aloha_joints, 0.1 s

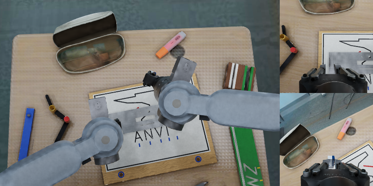R joints 9 59 -67 104 135 19 62, 500 0 176, 50 17 -85, -30 -89 -35, 16. L joints 28 -47 39 -112 -113 15 -79, 383 141 80, 30 5 -95, 15 -99 0, 22. Camera 110 50 1324, 28 -1 -96, -4 -100 0
[0.488, -0.815, 0.677, -1.953, -1.979, 0.263, -1.370, 0.22, 0.149, 1.029, -1.172, 1.823, 2.357, 0.325, 1.082, 0.16]

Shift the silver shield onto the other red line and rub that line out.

[0.492, -0.820, 0.684, -1.929, -1.963, 0.262, -1.347, 0.21, 0.149, 1.029, -1.172, 1.823, 2.357, 0.325, 1.082, 0.06]
